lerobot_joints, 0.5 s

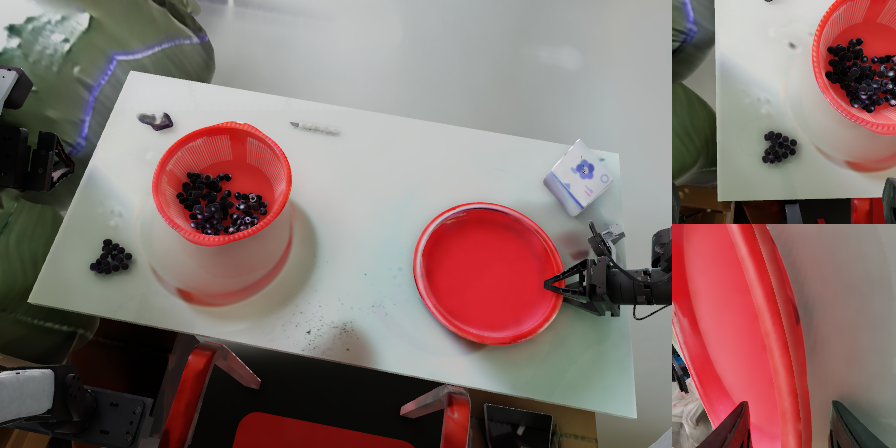R joints -14 121 72 -56 -50 -17, 338 -340 26, 3 79 -62, -5 -62 -79, 39. L joints 13 76 97 -85 7 11, 268 432 304, 45 -2 -89, 1 -100 2, 98. Camera -5 2 857, 42 6 -90, 18 -98 2
{"right_j1.pos": -14.1, "right_j2.pos": 120.8, "right_j3.pos": 71.9, "right_j4.pos": -55.6, "right_j5.pos": -50.4, "right_j6.pos": -17.4, "right_grip.pos": 40, "left_j1.pos": 12.9, "left_j2.pos": 76.4, "left_j3.pos": 97.4, "left_j4.pos": -85.0, "left_j5.pos": 6.6, "left_j6.pos": 10.5, "left_grip.pos": 100}

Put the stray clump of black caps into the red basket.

{"right_j1.pos": -21.8, "right_j2.pos": 112.0, "right_j3.pos": 74.4, "right_j4.pos": -60.9, "right_j5.pos": -50.1, "right_j6.pos": -11.8, "right_grip.pos": 58, "left_j1.pos": 12.9, "left_j2.pos": 76.4, "left_j3.pos": 97.4, "left_j4.pos": -85.0, "left_j5.pos": 6.6, "left_j6.pos": 10.5, "left_grip.pos": 100}
